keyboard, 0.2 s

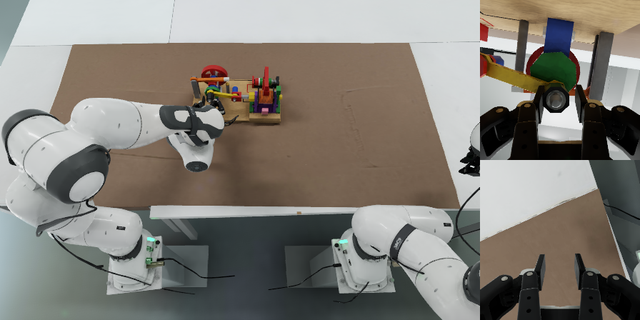R 717 906 390, 2 100 0, -42 1 -91, 38. L -139 937 694, 3 28 96, -99 14 -1, 36. Camera 1049, -2 91 42, 100 2 0

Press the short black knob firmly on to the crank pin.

L> a4 f3 q3 l9 x1
